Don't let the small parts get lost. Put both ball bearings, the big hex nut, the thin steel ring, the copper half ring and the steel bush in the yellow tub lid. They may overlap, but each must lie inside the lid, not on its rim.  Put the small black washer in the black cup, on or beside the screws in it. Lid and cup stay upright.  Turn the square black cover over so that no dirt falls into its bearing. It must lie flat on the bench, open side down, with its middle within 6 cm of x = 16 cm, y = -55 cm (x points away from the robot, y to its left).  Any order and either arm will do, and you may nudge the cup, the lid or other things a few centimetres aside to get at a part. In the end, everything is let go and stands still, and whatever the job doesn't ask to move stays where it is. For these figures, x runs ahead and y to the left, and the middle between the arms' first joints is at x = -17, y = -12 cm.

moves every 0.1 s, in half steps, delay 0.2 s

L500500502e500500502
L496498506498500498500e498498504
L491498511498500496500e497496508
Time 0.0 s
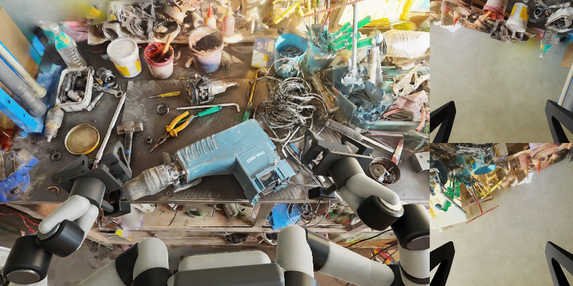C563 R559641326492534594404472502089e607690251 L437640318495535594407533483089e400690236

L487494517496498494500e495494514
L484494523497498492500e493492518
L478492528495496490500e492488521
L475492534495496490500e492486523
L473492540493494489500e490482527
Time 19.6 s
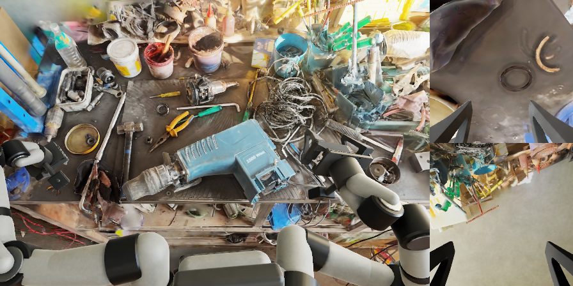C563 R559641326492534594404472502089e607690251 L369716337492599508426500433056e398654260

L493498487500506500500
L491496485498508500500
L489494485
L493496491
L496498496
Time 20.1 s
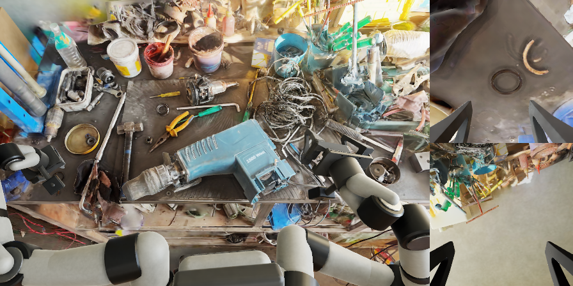C563 R559641326492534594404472502089e607690251 L367716335494599508423500436056e398654260

L496496498
L496494498
L496496498
L496496498
L496496498
L498494498
L498494498
L498496498
L496496498
L496496498
L498496498
L498498498
L498498498
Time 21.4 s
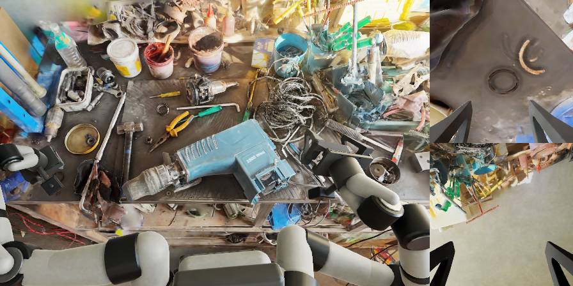C563 R559641326492534594404472502089e607690251 L367716334493599508423500436056e398655260

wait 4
L496510500
L494522500
L496534500
L498536500
L498522502
L498518502
L500514504
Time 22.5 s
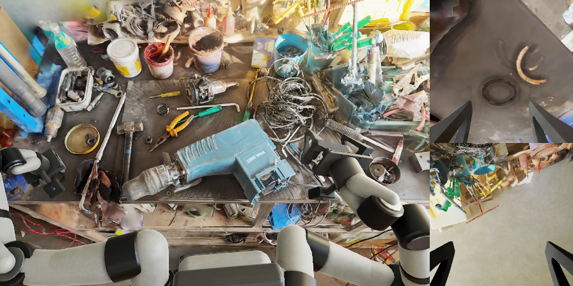C563 R559641326492534594404472502089e607690251 L366722334493600507423499437056e398656260

L500516502
L500514502
L500512504
L502510504
L500510502
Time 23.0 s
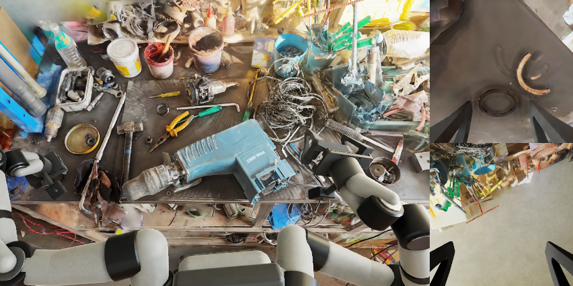C563 R559641326492534594404472502089e607690251 L366725333493600507423499436056e397658260

L500508502
L500512502
L500512502500500500460
L500510502500500500460
L500510500500500500460
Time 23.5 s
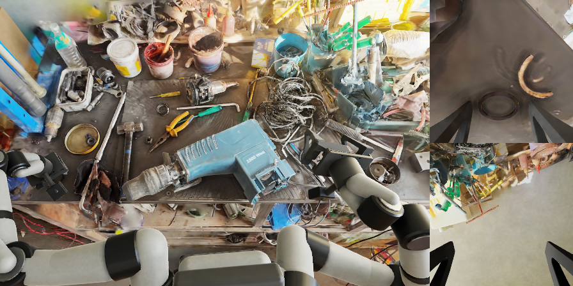C563 R559641326492534594404472502089e607690251 L365726334493599508423500437050e397658260

L502510502500500498463
L502510500500500498463
L504510500498500498463
L504510500
L504508502
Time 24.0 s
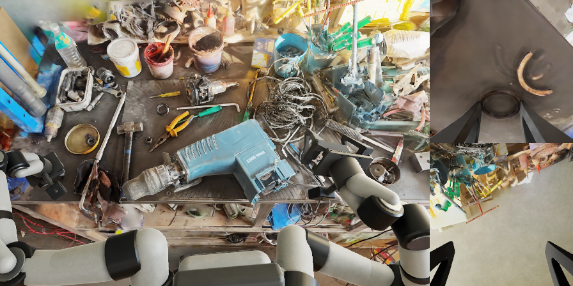C563 R559641326492534594404472502089e607690251 L365726334493599508423500437038e397658260

L502508500
L502508500
L502510502
L502508502
L504508502
L504508500
L502508500
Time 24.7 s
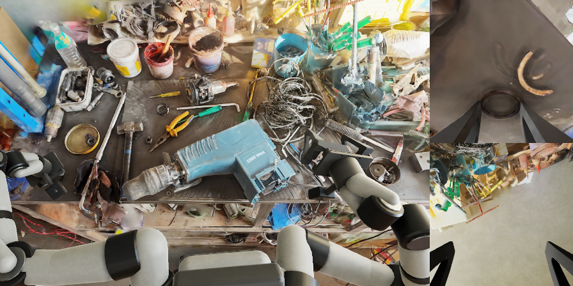C563 R559641326492534594404472502089e607690251 L365726334493599508423500437038e397658260

L502508500
L504508500
L504508502
L504510500
L504496500
L504482500
L505464508500500502490
L506446521504500502490
L515456547508500503490
L519472566508500505490
L524488558506502502490
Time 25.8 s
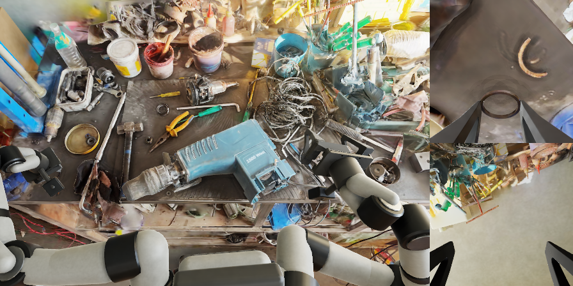C563 R559641326492534594404472502089e607690251 L365719336491599509423499436038e398657262

L523496562506502502490
L519494570508500505490
L519496562506500502490
L523502562506502502490
L517498567506500506490
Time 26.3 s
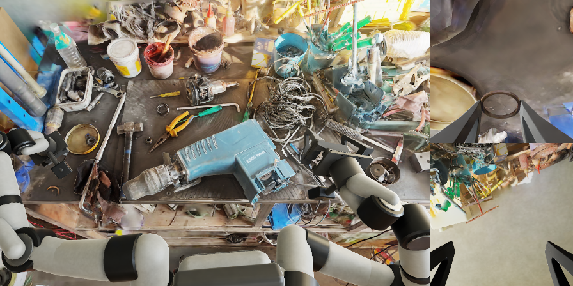C563 R559641326492534594404472502089e607690251 L369717350489598513423499437038e400661270

L525500574508500505490
L529502570508502503490
L519504542
L515506535
L509508535502500504490
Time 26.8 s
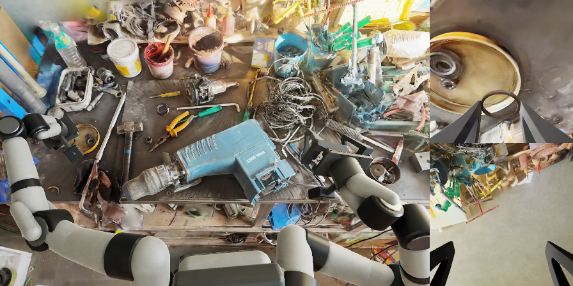C563 R559641326492534594404472502089e607690251 L373717365485597518423500436038e404667281

L516506533
L518512527
L508514521504500500490
L511516519e504504504
L511516513e502502502
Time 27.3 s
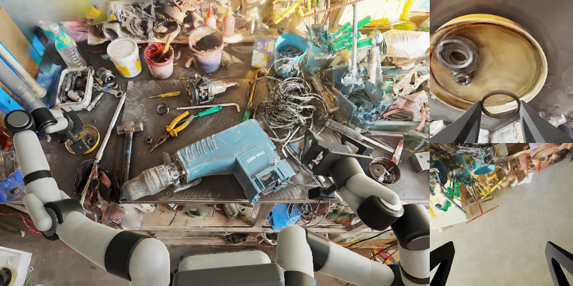C563 R559641326492534594404472502089e607690251 L374719370482597519423499436038e407669287

L504518504
L504514506
L504512504
L508514505
L508512507
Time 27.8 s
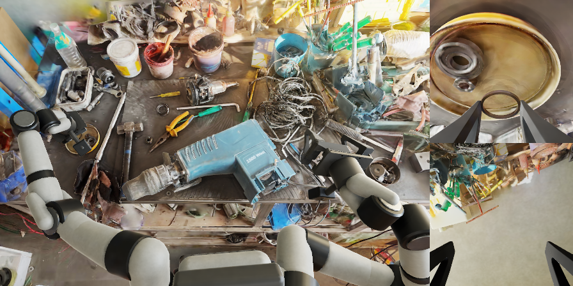C563 R559641326492534594404472502089e607690251 L375722372482596520423499436038e408671287

L506508504502500500514
L502506502502500500510
L500500502500500500509e502492500
Le504490504
hold
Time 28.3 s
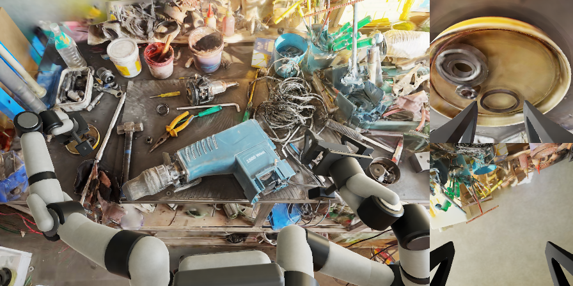C563 R559641326492534594404472502089e607690251 L375724372482596521423499437046e407672287

L508498507
L508502505
L506502504
L506502504
L506500504
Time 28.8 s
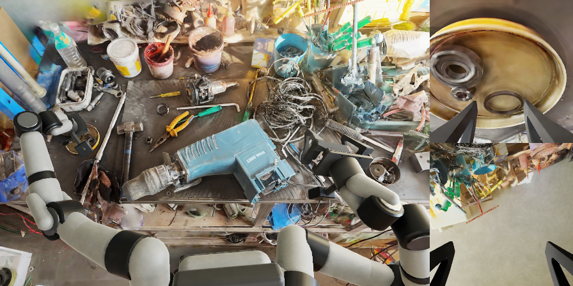C563 R559641326492534594404472502089e607690251 L375724372482596520423499436046e407671287

L508500505
L506500504
L506500504
L506500504
L506500504
L506500504
L506500506
L506500504
L506500504
L504500504
L506486504
L506470504
L499458484500492496500
L497460462496486494500
L479472436492478493500
L467480425492476493500
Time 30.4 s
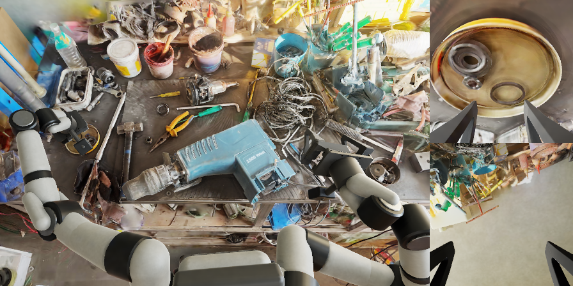C563 R559641326492534594404472502089e607690251 L377720370485597519424501435046e406667285

L473488426494478494500
L475494426494478494496
L478496424492478493500
L478498424493476491500
L485498453496484496500
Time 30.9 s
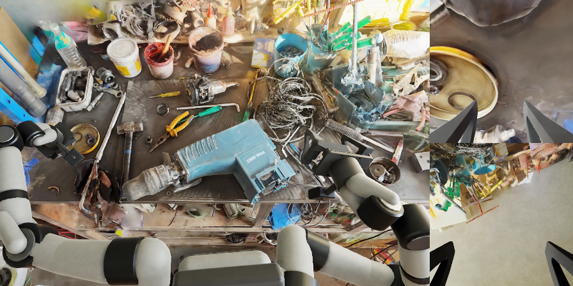C563 R559641326492534594404472502089e607690251 L372716353489599511438502422044e401658269

L485496455496486496500
L492498445497482490500
L487500433495480492500
L485492455498486496500
L492492469500488496500
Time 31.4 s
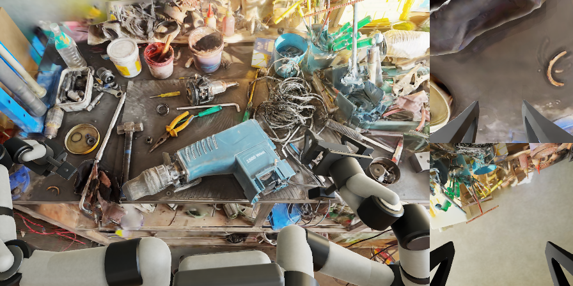C563 R559641326492534594404472502089e607690251 L368717338494600503451500413043e400651259

L496496472498488494500
L494500469498490496500
L492496475498492496500
L496498480498492496500
L499500488
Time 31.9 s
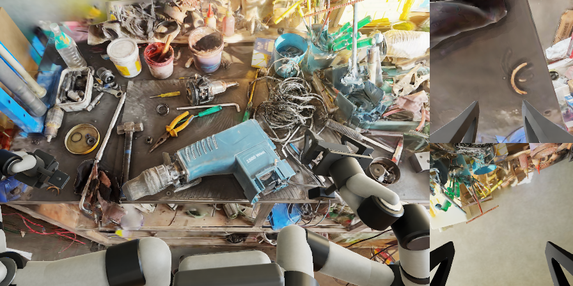C563 R559641326492534594404472502089e607690251 L366716329497600501459500409043e401647253

L497502484
L499498488500496498500
L499498488500494498500
L499498488500494498500
L499498490
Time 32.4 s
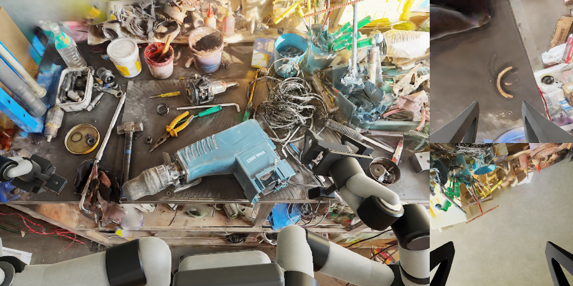C563 R559641326492534594404472502089e607690251 L365716325499600500462499407043e401646251

hold
hold
L504500504
L504500504
L504500502
L504500502
L504500504
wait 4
L502514504
L504528504
L502538502
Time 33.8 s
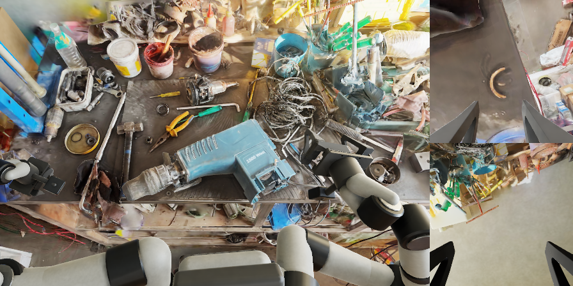C563 R559641326492534594404472502089e607690251 L365716323500600500465500407043e401645250

L504540500
L504532500
L500526498
L502522500
L502522498
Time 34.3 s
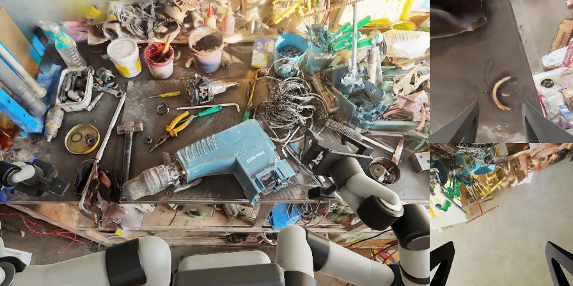C563 R559641326492534594404472502089e607690251 L365722324500600501465501406043e401646251

L502520498
L502518498
L500518498
L500518498
L502514498498500500460
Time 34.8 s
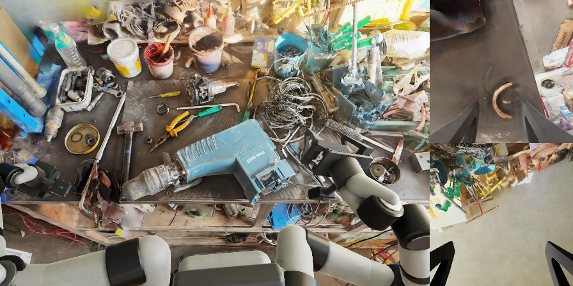C563 R559641326492534594404472502089e607690251 L365725324500600501465501406043e400647252

L500510498498500500460
L500508498498500500473
L502506498498500500483
L500506498498500500483
L500506498498500500483
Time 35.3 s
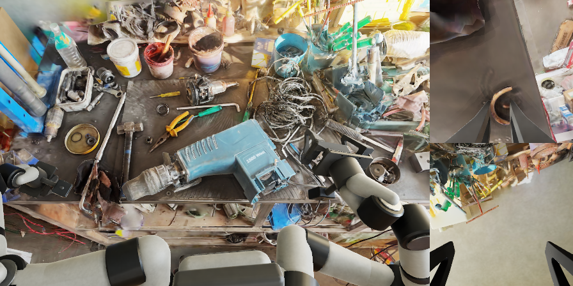C563 R559641326492534594404472502089e607690251 L365726324500600501465501406018e400648252

L500506498
L500508498
L500506498
L500506498
L500506498
L500508498
L500506498
L500506498
L500506498
L500506498
L500506498
L500506498
L500506498
L500492498
L500480498
L503458508500500502490
L505442518502502506490
L513446545503502508490
L519464562503500508490
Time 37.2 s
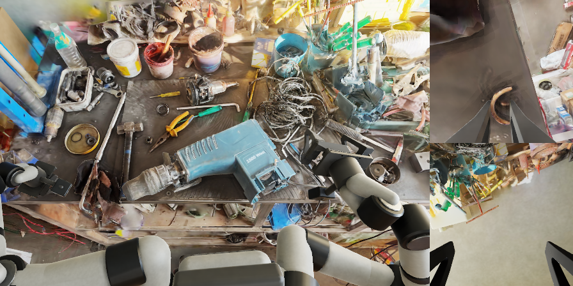C563 R559641326492534594404472502089e607690251 L366723324500600499465499406018e400647252

L524484556
L526494558502504504490
L519494564503500508490
L516494555503500508490
L518496555501502508490
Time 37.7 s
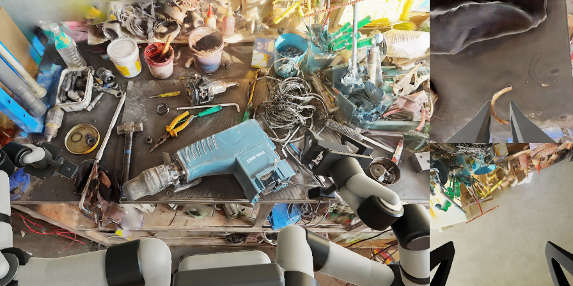C563 R559641326492534594404472502089e607690251 L370717337495600502465500406018e400649257

L519496564501502508490
L517494547
L515498541502500504490
L507496545499498508490
L511494537502500506490
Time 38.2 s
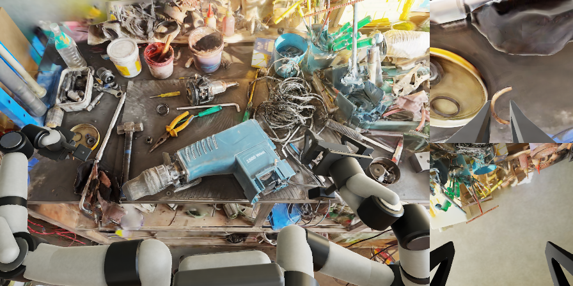C563 R559641326492534594404472502089e607690251 L375718351490599504464500407018e401654265

L517500535502502504490
L506502533502500506490
L508502529
L508506523
L499510516500498504490
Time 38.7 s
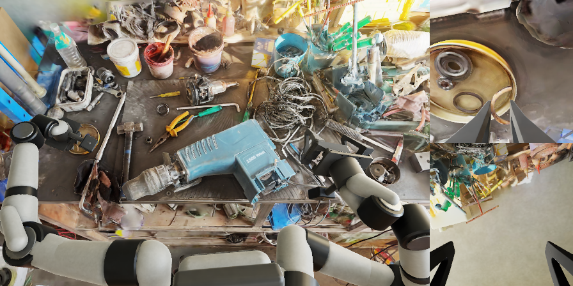C563 R559641326492534594404472502089e607690251 L377718360486599505464500407018e402657271

L501510516
L501508508
L500508504e506494504
L494510500500500504490e504492502
L496508502
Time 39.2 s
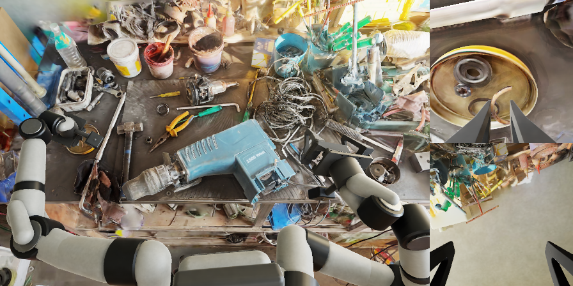C563 R559641326492534594404472502089e607690251 L379720364485599505465500407018e403660274

L502500506
L500502504
L500508504
L502506504502500500514
L502504502502500500510
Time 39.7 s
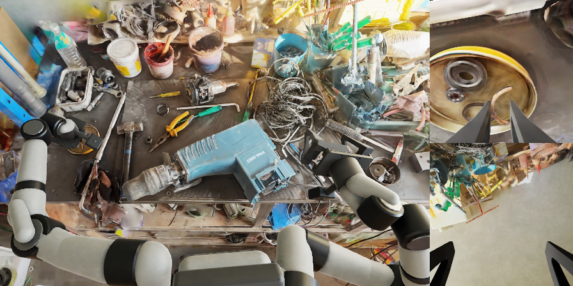C563 R559641326492534594404472502089e607690251 L378722363484599505465499406018e403659275

L500502500500500502508
hold
hold
hold
hold
